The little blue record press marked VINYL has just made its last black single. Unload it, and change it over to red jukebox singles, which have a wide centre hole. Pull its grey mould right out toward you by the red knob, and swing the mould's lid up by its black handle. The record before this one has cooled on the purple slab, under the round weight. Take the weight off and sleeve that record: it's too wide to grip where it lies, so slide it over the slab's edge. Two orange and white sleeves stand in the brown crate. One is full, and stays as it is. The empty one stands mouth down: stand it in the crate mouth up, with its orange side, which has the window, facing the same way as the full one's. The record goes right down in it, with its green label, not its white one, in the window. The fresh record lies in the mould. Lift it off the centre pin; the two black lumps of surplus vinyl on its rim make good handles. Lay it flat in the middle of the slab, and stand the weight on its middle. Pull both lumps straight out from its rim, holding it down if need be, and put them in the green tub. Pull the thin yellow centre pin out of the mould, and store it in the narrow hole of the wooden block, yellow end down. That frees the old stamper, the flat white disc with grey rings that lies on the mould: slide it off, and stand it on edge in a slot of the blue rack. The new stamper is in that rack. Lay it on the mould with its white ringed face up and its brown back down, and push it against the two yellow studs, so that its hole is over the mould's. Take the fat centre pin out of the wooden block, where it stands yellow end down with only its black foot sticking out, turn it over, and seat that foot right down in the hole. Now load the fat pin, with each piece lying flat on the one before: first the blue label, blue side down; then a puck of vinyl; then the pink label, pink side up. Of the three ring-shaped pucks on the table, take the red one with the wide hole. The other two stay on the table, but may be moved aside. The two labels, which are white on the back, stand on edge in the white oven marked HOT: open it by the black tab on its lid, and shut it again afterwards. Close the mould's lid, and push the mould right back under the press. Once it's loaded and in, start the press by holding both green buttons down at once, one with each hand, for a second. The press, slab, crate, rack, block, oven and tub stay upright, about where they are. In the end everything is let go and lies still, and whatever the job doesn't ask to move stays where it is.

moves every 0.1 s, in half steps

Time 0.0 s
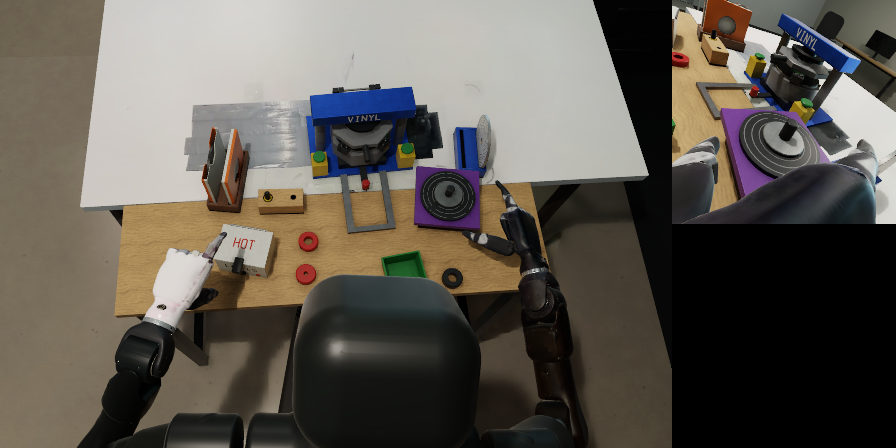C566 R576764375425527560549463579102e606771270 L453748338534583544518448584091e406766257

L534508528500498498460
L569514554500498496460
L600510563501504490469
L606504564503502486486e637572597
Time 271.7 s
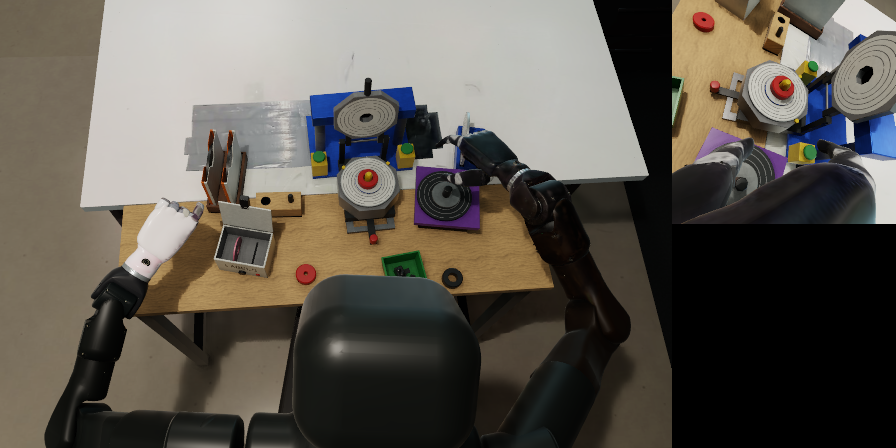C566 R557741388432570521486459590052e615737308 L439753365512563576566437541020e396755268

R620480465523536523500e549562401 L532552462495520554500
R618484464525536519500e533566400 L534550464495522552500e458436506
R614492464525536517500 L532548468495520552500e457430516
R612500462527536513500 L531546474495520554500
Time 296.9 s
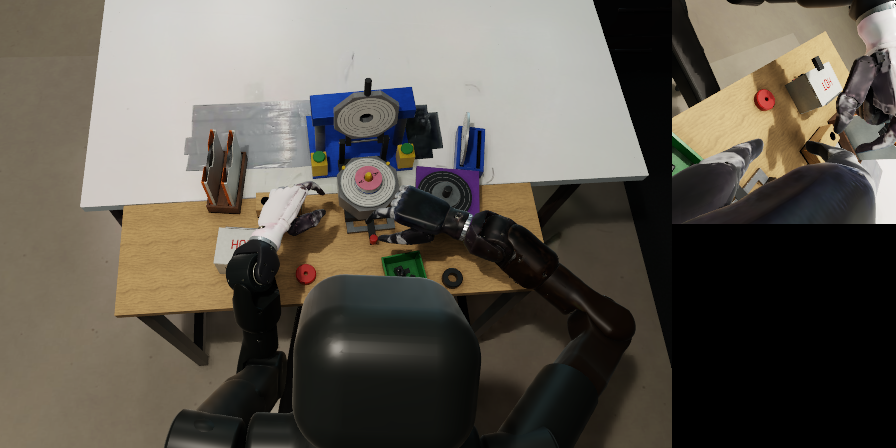C566 R524751359425565488441442556034e616735309 L499750372570566527492470595028e470778295

R548440606499524488500e500430538 Le510498499
R538438610499528488500 Le510498499
R522440611497530490500
R510440610498530492500
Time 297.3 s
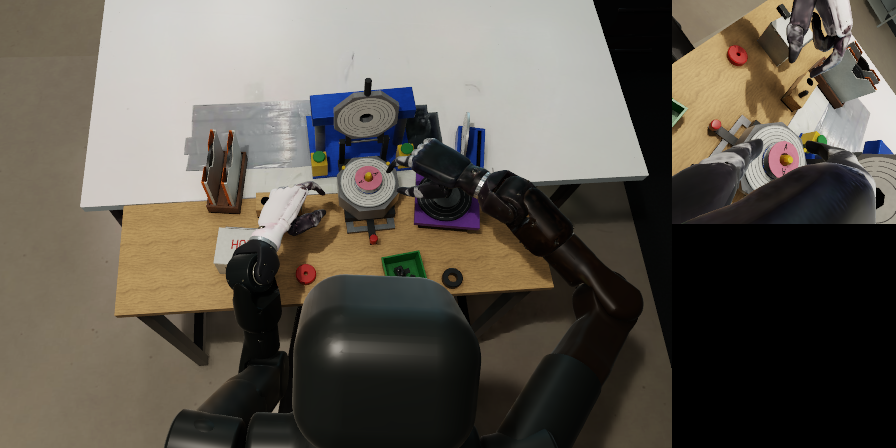C566 R532742378428570500449448568034e615725315 L499750372571565526493469595028e471778295

R494442608496530494500
R482444609494530494500
R468446608494530494500
R458446606494530496500
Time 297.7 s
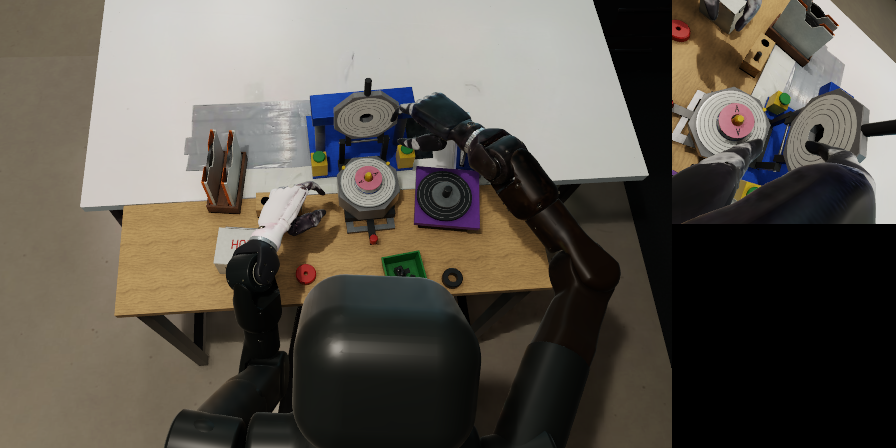C566 R532733404433573514468455583034e601715326 L499750372571566527493470595028e471778295

R448450605492530496500
R444454605492530496500
R451464559498516498500
R461478514
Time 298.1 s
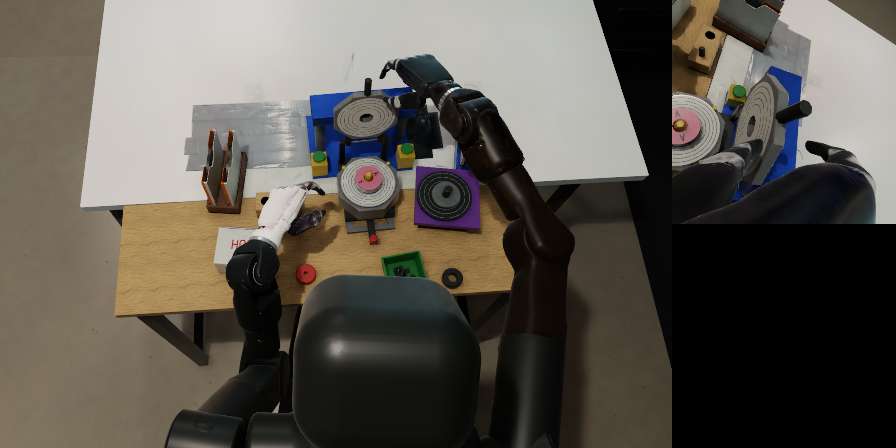C566 R526726420437575522482459589034e583706334 L499750372571566527493470595028e471778295

R480494497
R500504502
R504506502
R504506502
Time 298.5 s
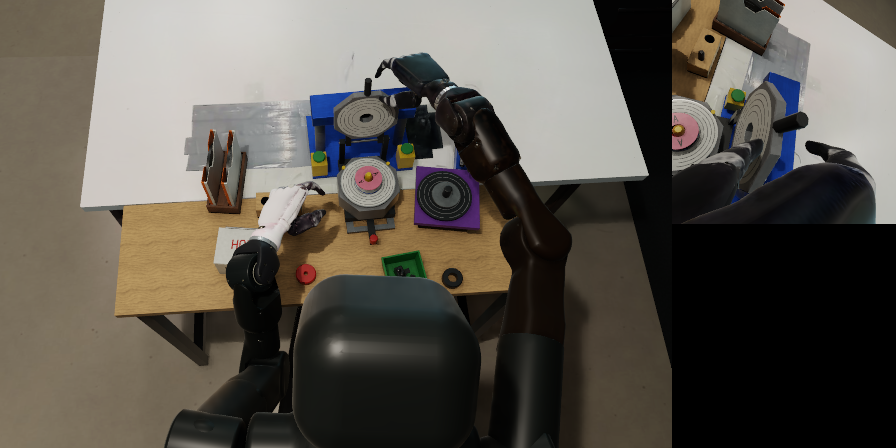C566 R524725420437575522481458589034e582706334 L499750372571566527493469595028e472778294

R502504500
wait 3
L537486480513502517500
L576472460526504535500
L599490441532510536500
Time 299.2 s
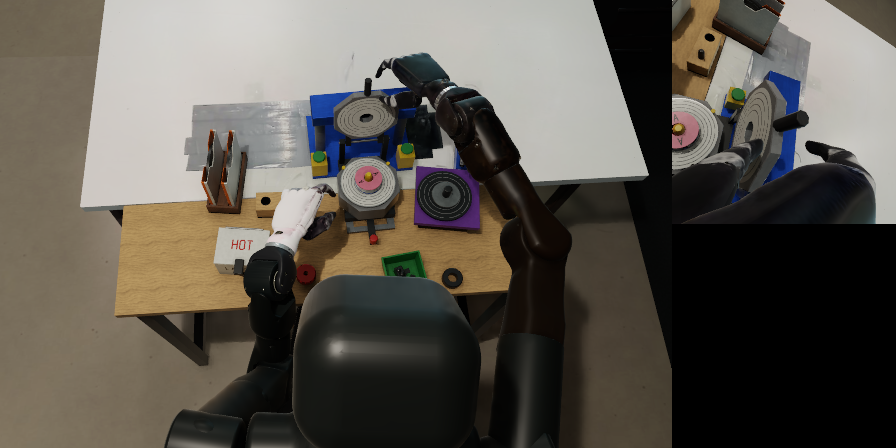C566 R525725420438575522481458589034e582706334 L505747369561572533497460592028e475778294

L591524435530508534500
L558580455507506516500
L535612476488506497500e472528425
L512630501469500484500e469520452
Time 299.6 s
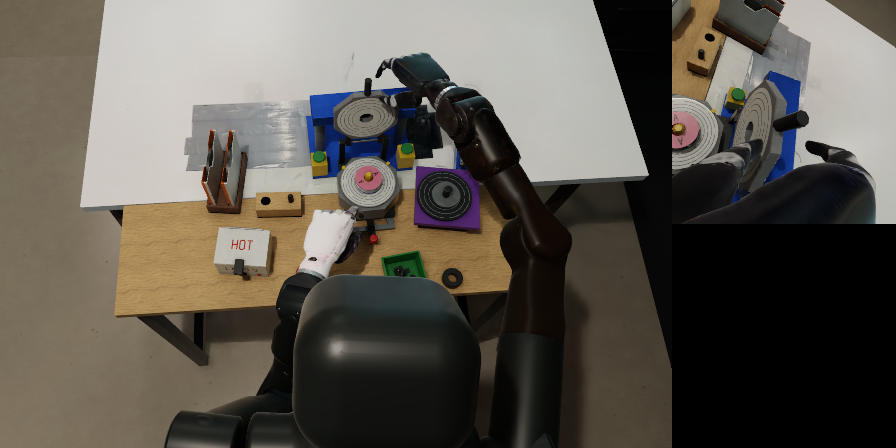C566 R525725420438575522481458589034e582706334 L519755362554574540506449586028e478782280

L509630512461500474500
L515610519458498468500
L517596521456496466500
L513552513473498477500
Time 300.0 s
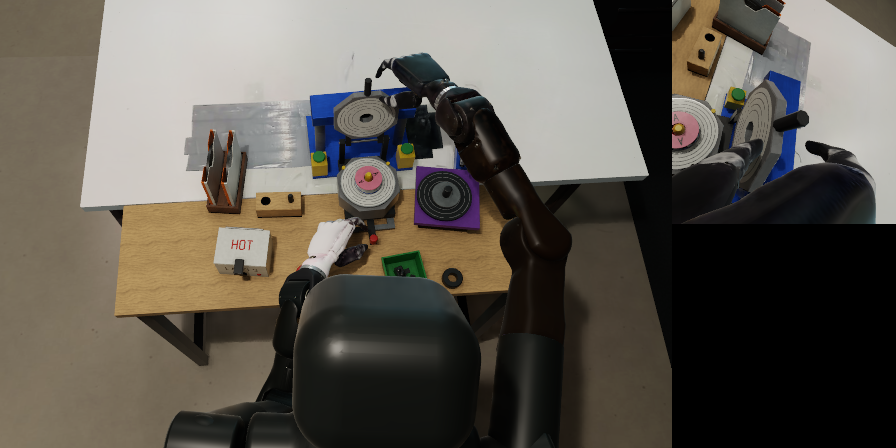C566 R525725420438575522481458589034e582706334 L522777365570569519499475597028e478783276

L502518506490498493500
hold
hold
hold
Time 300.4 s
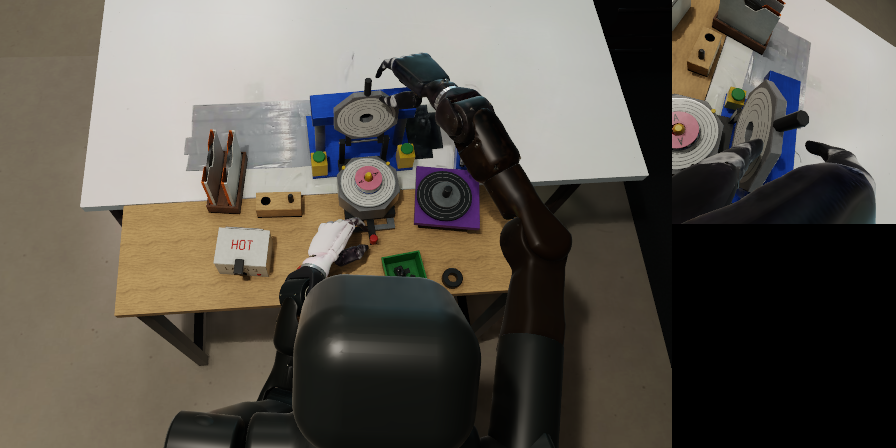C566 R525725420438575522481458589035e582706334 L522780366571568516498479598028e479783277

hold
hold
hold
R488512501 L512510501
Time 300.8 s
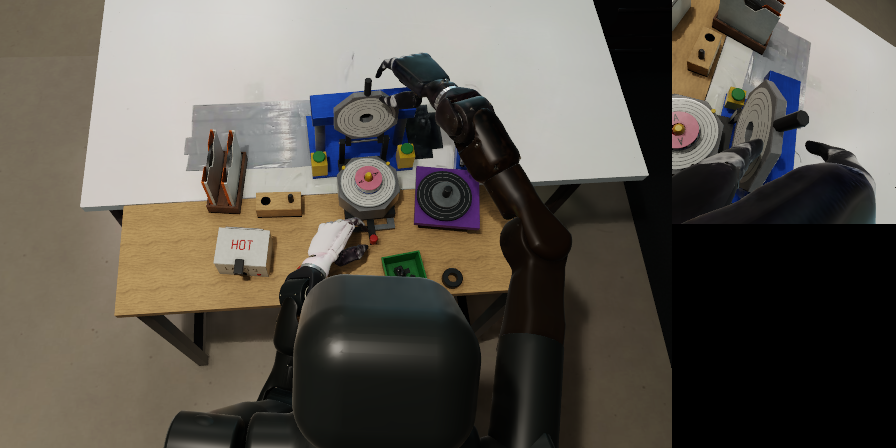C566 R524725420438575522481458589035e581706335 L522780366572568517497479598028e479783277

R478524501 L522520505
R468534502 L528528504
R466536502 L530528504
R476522499 L520518501
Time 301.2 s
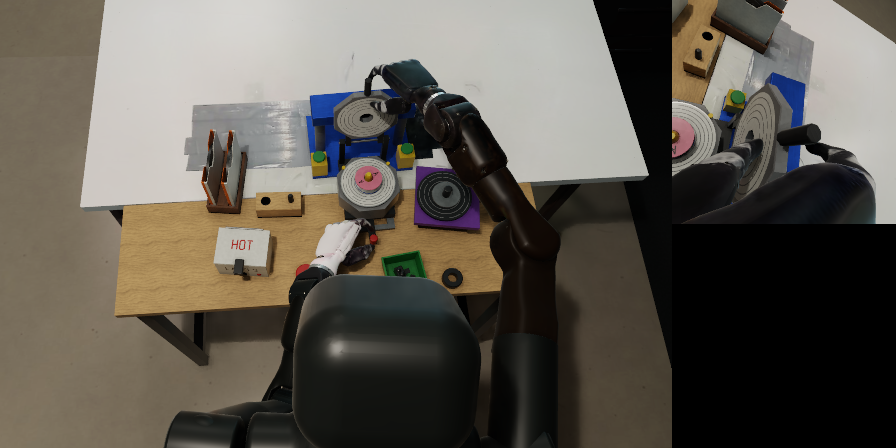C566 R521730420438575522481458589035e579708335 L526784367572568517496480598028e481782276

R486510499 L510506499e494502502
R496500500 Le490502503
hold
hold
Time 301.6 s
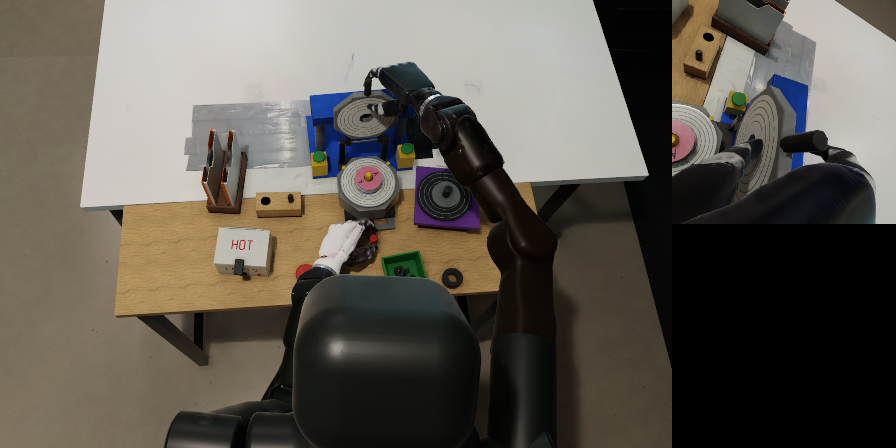C566 R519732420438575521481459589035e578709335 L528784367572567516497479598028e481782277

R500496502
hold
hold
hold
L500500500500498500469
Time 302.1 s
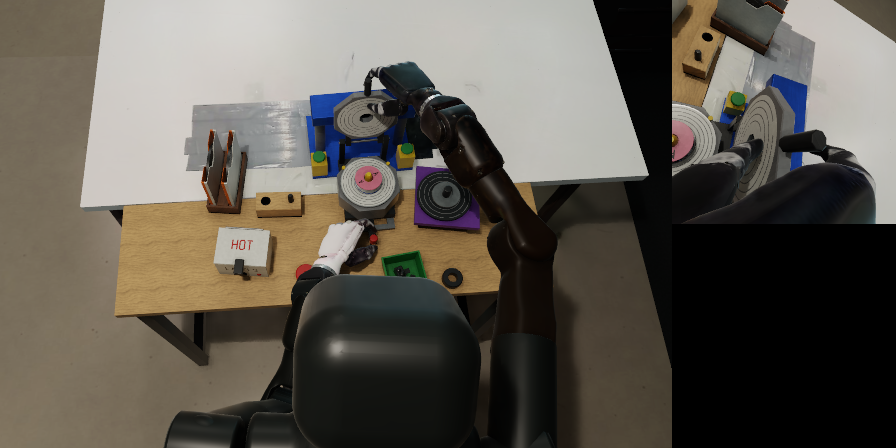C566 R519732420438575522481459589035e578709335 L527784367572568516497479598028e480782277

L500500500500498500469
L502500498500500500487
L500500498500500500486
L502500498500500500486
R501500486
R502498472504500502500
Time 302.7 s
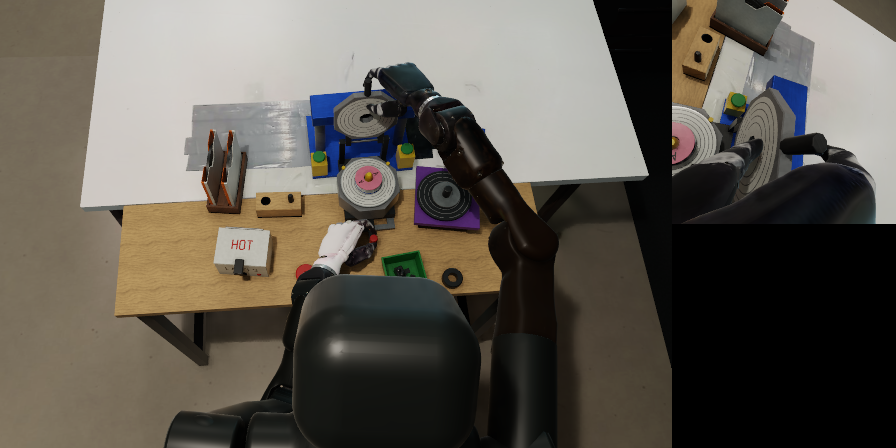C566 R519731419438575523482458589035e579710335 L527784367572568517497479598018e480782277

R504500462506498502500
R506502460506498502500
R508504458508498502500
R508504456508498502500 Le490502505
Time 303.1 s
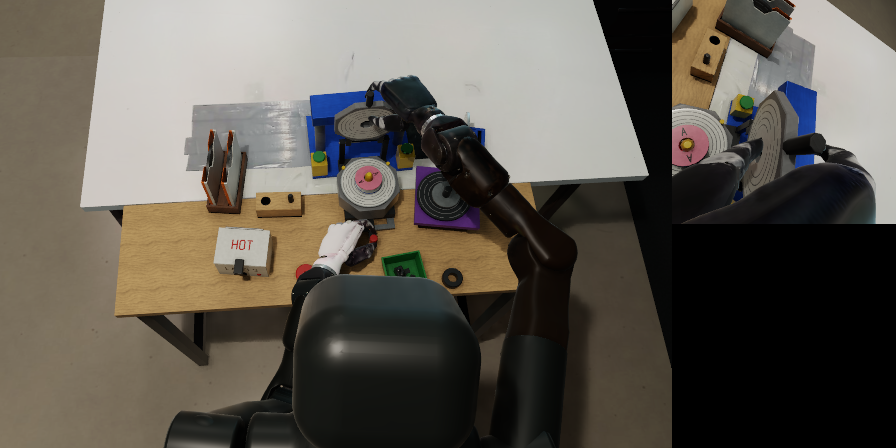C566 R520731411438573527483453587035e587716332 L527784367572568517496479598018e480782277

R507508448510498501500 Le488502505
R509510443512498501500
R502532434508498506500
R492556428504496508500
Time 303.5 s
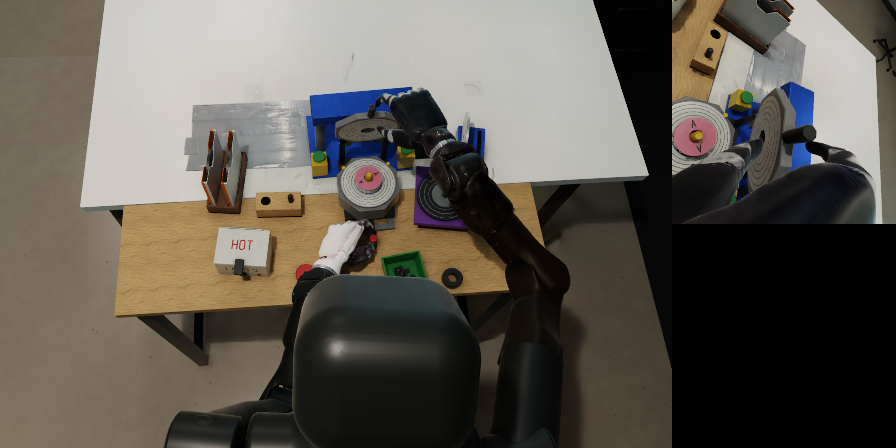C566 R523728403439569539484441579035e590732326 L527784367571568517496479598018e480782277

R492562428502494506500
R492562430504494504500
R492562432506494502500
R494564434506494502500
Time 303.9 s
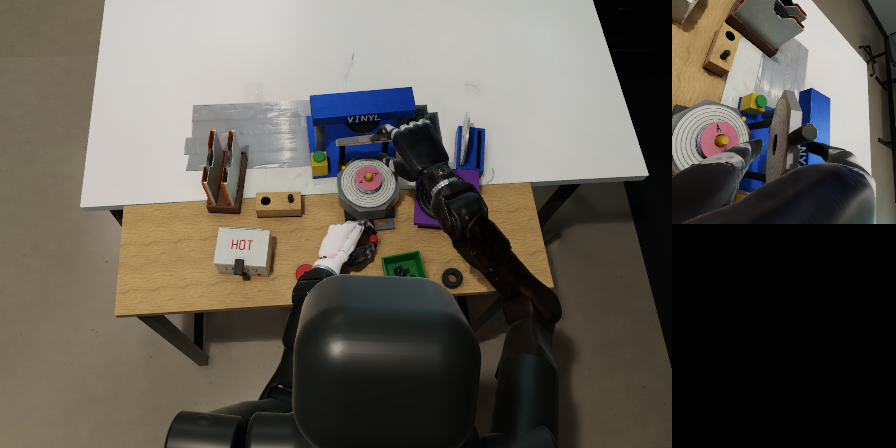C566 R524734394437564544484435574035e591746318 L527784367572568517496479598018e479783277

R495566438506496502500e488588433
R495568442506496502500e478590427
R491572444504496506500
R493576448504496504500
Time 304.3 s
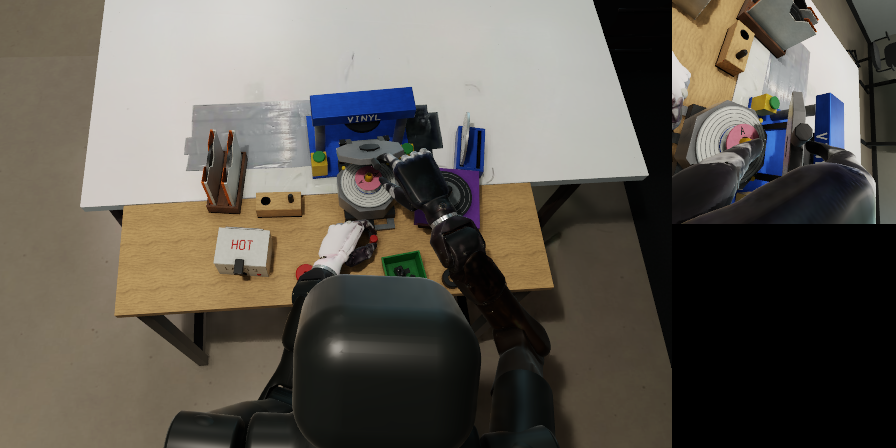C566 R525742385436559550485427567035e589760307 L527784367572568517496479598018e479783277

R496578454506496502500
R496578456508496500500e473566415
R496580462506496500500e465564416
R492578464504498506500
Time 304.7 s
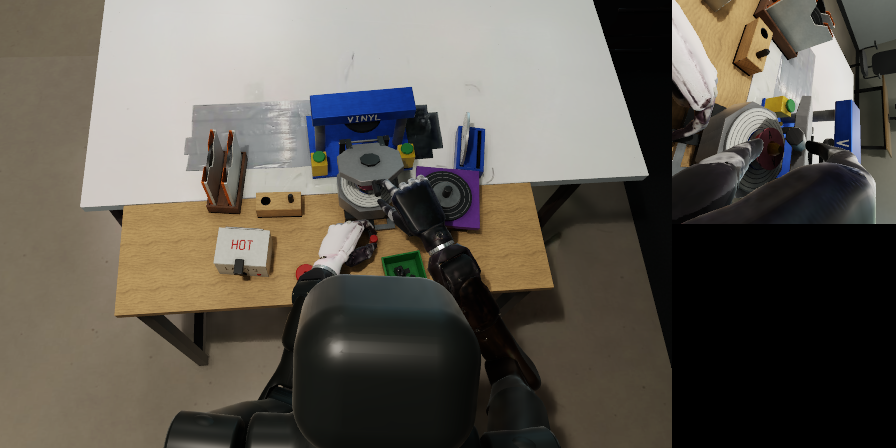C566 R525754378435553554484420558035e587771292 L527784367572568517496479598018e479783277

R497574474504500504500
R501568480504500502500
R499560484504498500500
R499556488502498500500
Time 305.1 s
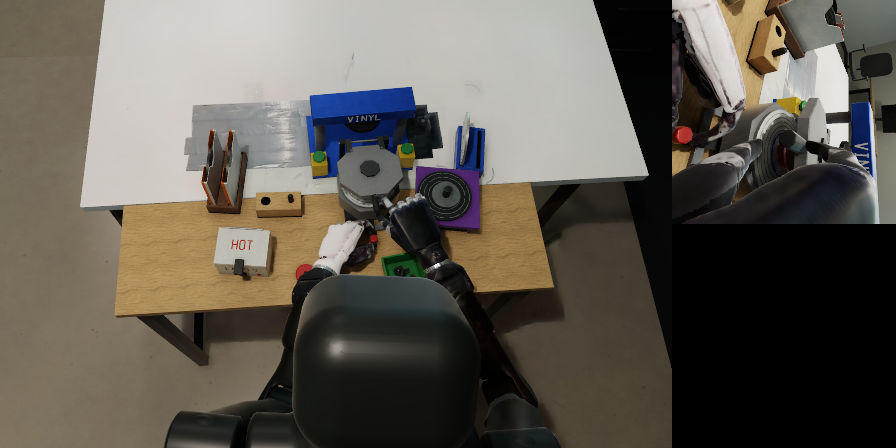C566 R525764375434548557485416553035e586776283 L527784367572568517496479598018e479783277

R499550490502500500500
R500546492502500500500
R498540494
R498534496
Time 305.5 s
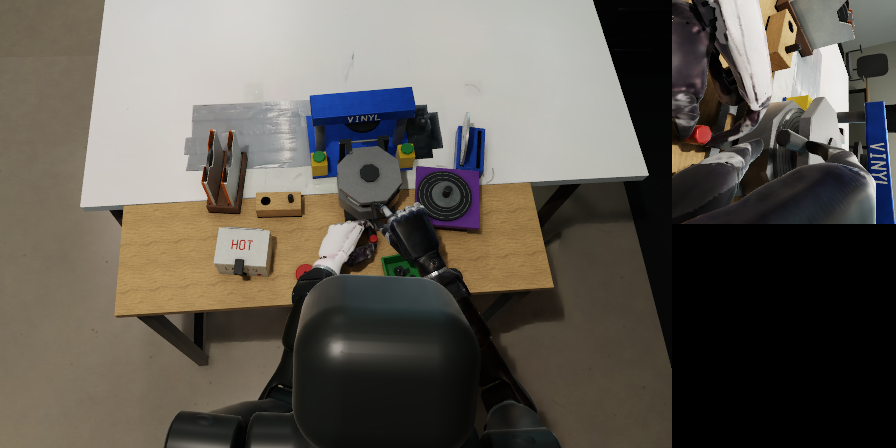C566 R525770374434546559486415550035e585777280 L527784367572568517496479598018e479783277

R498514496
R498504496
R498500496
R498496496
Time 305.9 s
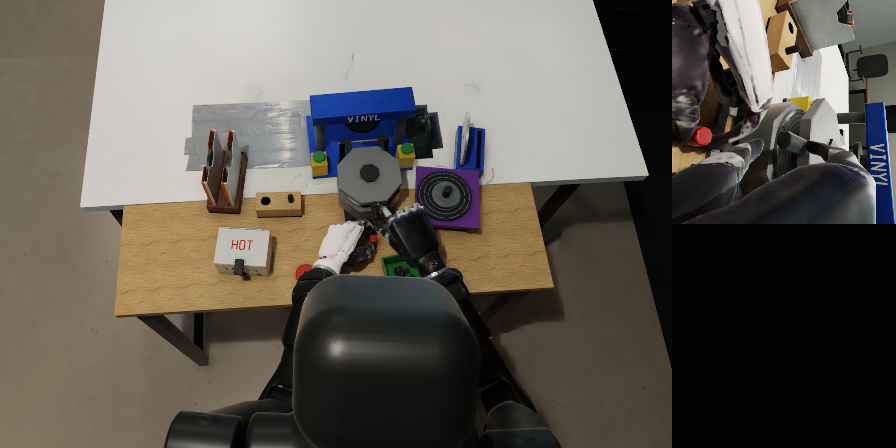C566 R525770374434547558485415551035e585777280 L527784367572568517496479598018e479783277

R498490498
R500486500
R500492500
R500496500
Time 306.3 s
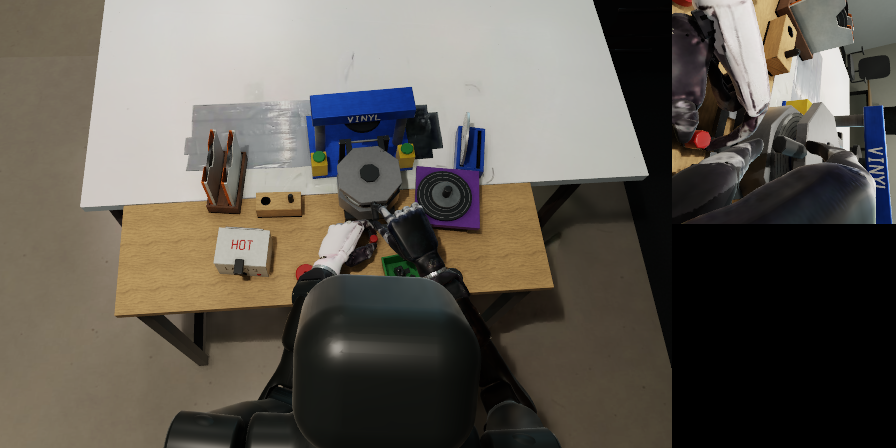C566 R524769373434547558485416551035e585777280 L527784367572568517496479598018e479783277

hold
hold
hold
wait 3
R512496491500500500492 L497500516
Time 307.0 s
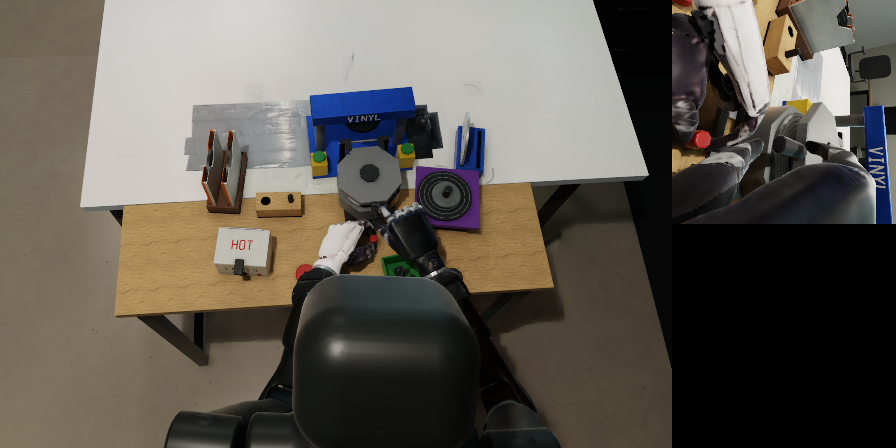C566 R524769373434548558484416552035e585777280 L527784367572568517496479598018e479783277

R523492481500500500492 L496500532
R531492476 L495498550
R533498474 L491500563
R554486499476504499500 L492498569
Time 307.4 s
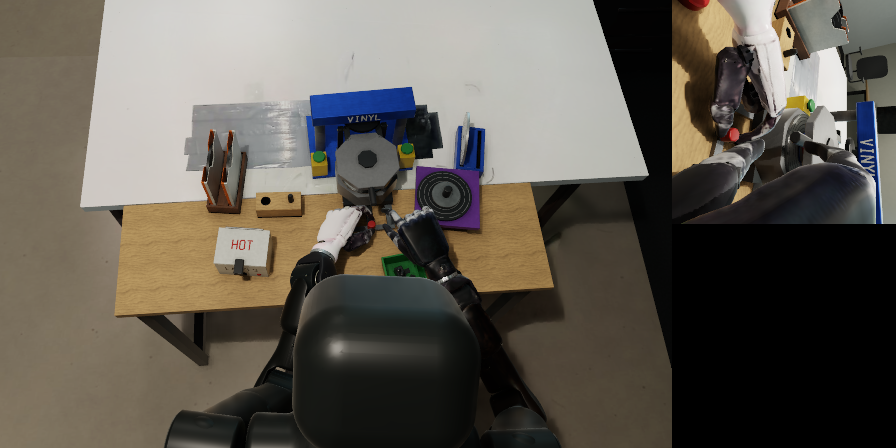C566 R530767370433549556485418555032e590776279 L526784377572567517496479598018e478780286

R574474526454506500500 L492498571
R583458550454508498500 L490498573
R579456562456508496500 L490498573
R570470570454512496500 L492498571
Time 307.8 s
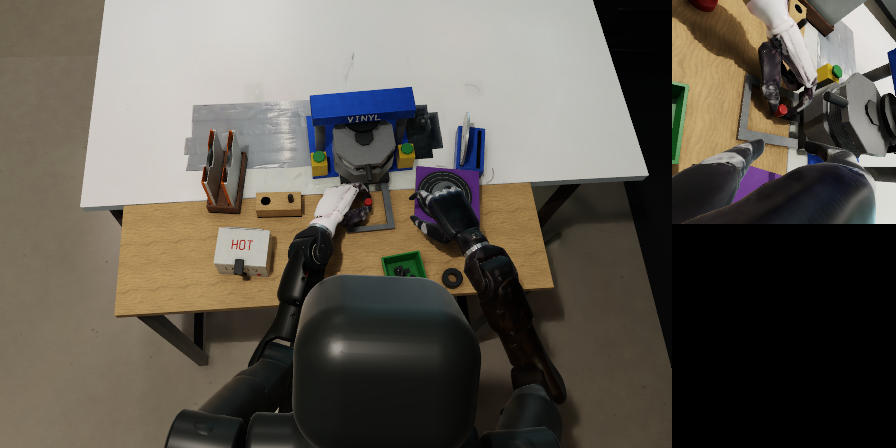C566 R543765375435565538489442580032e598769288 L525784389572567517496479598018e476776297

R564480581454514494500e493438601 L490498571
R543492590456516496500e466440606 L493498550
R521500599456518498500 L496498530
R484510605458518500500 L497494522e485486523
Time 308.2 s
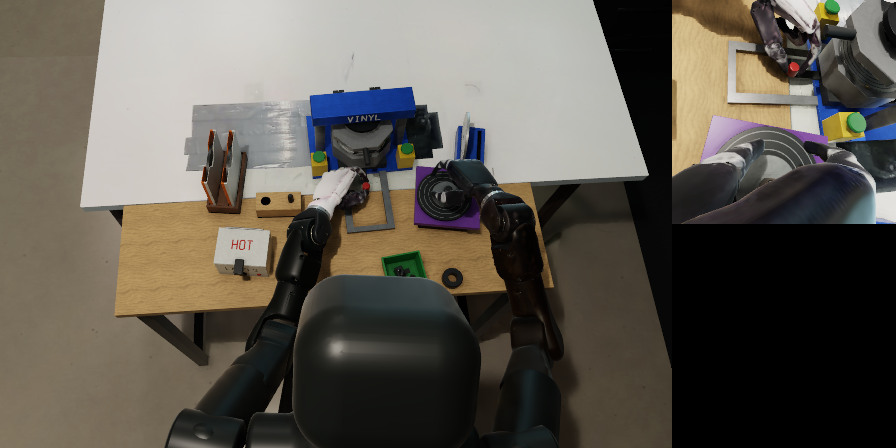C566 R555768392441579518502479598032e593755309 L524784400572567517496479598018e475770307

R464510612462522500500 L495498520e483486523
R432506606468520500500e380404607 L497500512
R409498599472518502500e361384598 L498498506
R415486559486506505500 L498498504
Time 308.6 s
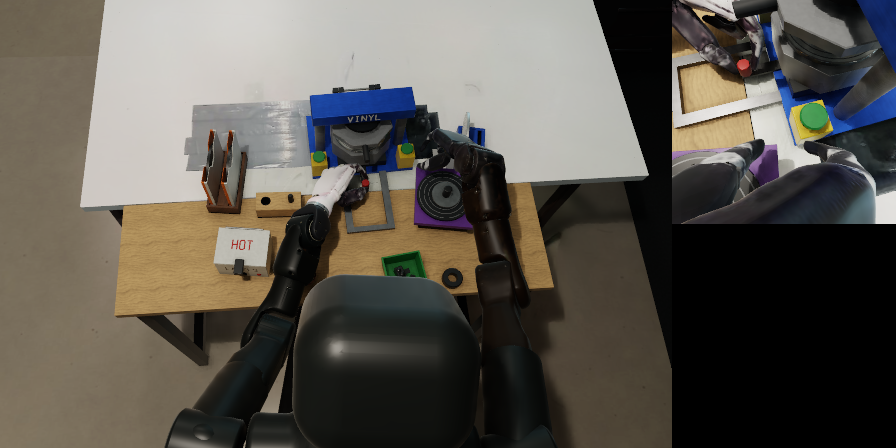C566 R548773410443582508518503598032e576739326 L524784401572567516497480598018e473769309

R443476523
R478484509
hold
hold
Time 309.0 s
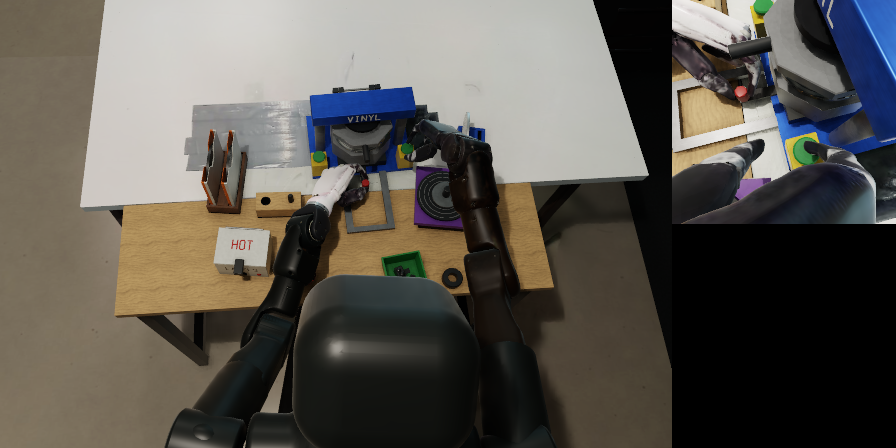C566 R543770412442581507517503599032e571734329 L524784401572567516497480598018e473769309

hold
hold
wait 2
L498500504502500500521
L498500504502500500521
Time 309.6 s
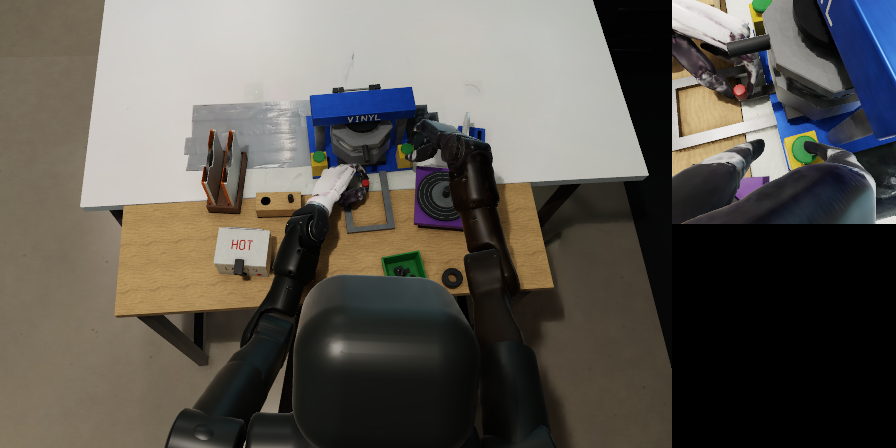C566 R543770412443581508517502599032e571734329 L524784401572567516497480598019e473769309

L498500504502498502511
L500496502
L500496500
hold
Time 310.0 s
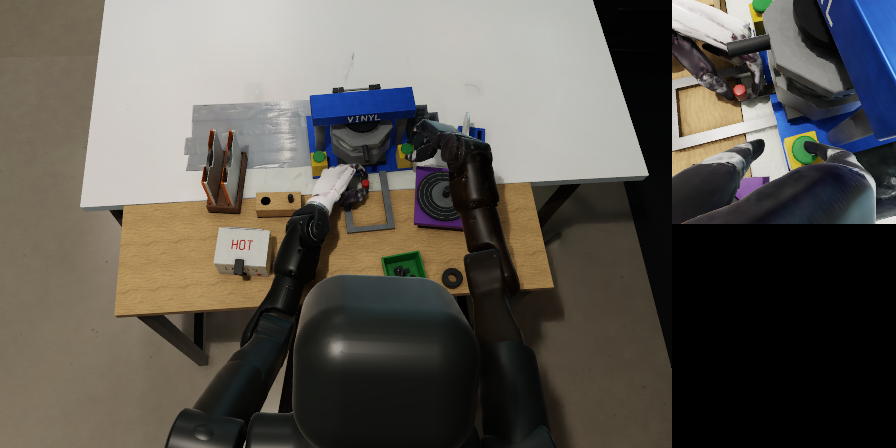C566 R543770412443581508517502599032e571734329 L523785402572568517497479598028e473768309

L500498496
L500500492
L489492491
L479486489
